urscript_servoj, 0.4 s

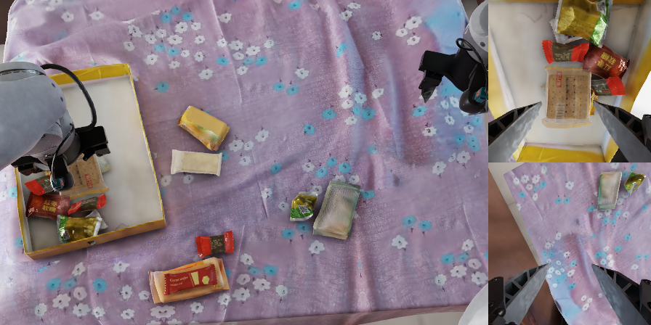R joints 54 -63 -121 -105 6 -32 4, 294 -444 157, 0 0 -100, 71 71 0, 65. L joints -12 -79 58 -71 18 -30 -24, 517 118 59, 17 -1 -98, 15 99 2, 82. Camera 100 2 825, 34 -17 -93, -44 -90 0
servoj([0.9469, -1.1007, -2.1059, -1.8269, 0.1089, -0.5556, 0.0766]) # right
rq_move(53) # right
servoj([-0.2175, -1.3732, 1.0194, -1.2418, 0.3151, -0.5315, -0.4120]) # left
rq_move(3) # left

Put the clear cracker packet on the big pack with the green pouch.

servoj([-0.1896, -1.3828, 1.0225, -1.2142, 0.3247, -0.5283, -0.4019]) # left
rq_move(0) # left
